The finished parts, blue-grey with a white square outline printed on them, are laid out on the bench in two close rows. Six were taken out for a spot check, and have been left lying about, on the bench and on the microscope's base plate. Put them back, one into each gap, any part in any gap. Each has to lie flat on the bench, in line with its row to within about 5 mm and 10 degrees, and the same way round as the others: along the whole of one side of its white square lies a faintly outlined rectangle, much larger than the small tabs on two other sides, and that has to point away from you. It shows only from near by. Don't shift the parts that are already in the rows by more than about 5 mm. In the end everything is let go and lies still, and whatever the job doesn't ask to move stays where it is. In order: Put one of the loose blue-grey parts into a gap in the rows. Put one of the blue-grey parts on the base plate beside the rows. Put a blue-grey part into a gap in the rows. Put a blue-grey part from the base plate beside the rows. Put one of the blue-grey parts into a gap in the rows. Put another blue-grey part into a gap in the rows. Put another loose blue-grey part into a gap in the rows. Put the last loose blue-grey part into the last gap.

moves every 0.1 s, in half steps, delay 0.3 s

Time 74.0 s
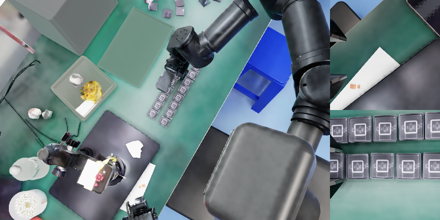C580 R512752334500600500414500551038e573645350 L482733204500600500467500594052e471639130

R500504500
hold
hold
hold
R501500502501500502515
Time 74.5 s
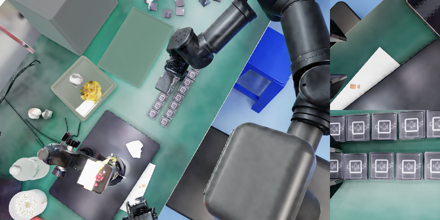C580 R512753333500600500414501551038e572646350 L482733204500600500467500594052e471639130

R501500502501500502515
R503500501500502500511
hold
hold
hold
hold
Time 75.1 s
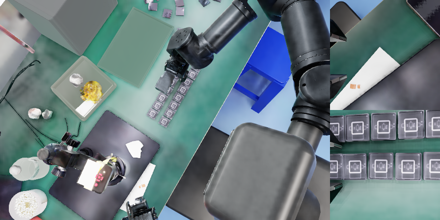C580 R512753333500600500414500551052e573645350 L482733204500600500467500594052e471639130

R500486500
R500472500
R505460497
R510454494
R513454490
R514454489
R515452491
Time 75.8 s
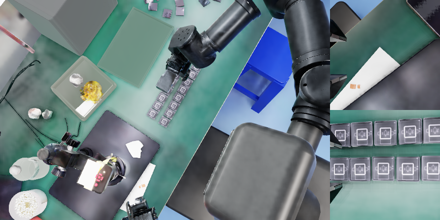C580 R514746332500600500414500551052e575643351 L482733204500600500467500594052e471639130

R515452491
R515464491
R514476489
R509488495
R502494499
